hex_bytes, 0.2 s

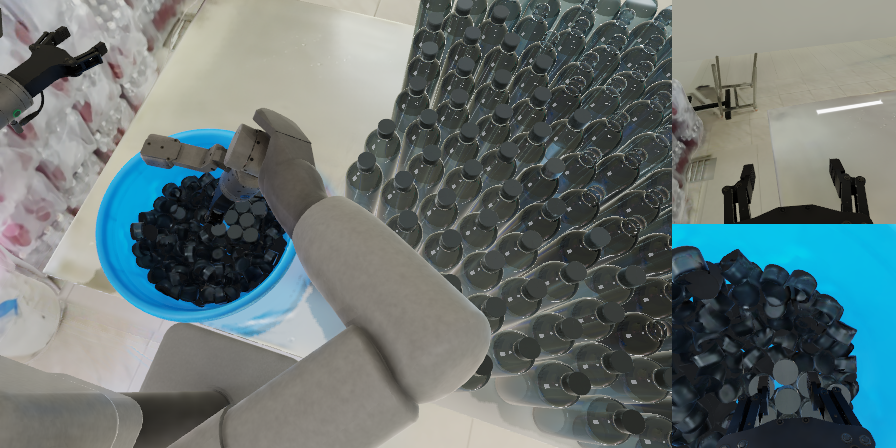R -227 705 308, -49 87 11, 21 0 98, 36. L -442 568 556, 42 21 88, 90 0 -43, 72. Camera 799, -1 93 36, 100 1 0

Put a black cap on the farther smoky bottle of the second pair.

80F7F98438228057F5801800800800800800800000
